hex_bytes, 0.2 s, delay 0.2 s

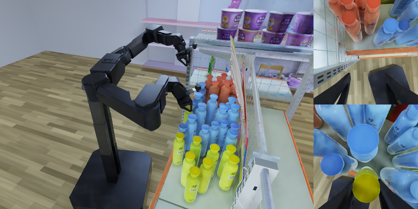R 175 576 811, 51 86 5, 9 0 -100, 39. L 205 470 1182, 44 88 -20, -40 0 -91, 55. Base. Camera 770, 0 56 83, 100 0 0

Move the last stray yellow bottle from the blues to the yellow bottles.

8047FC7FF7F97FF802FFF800800800800800800707800800800
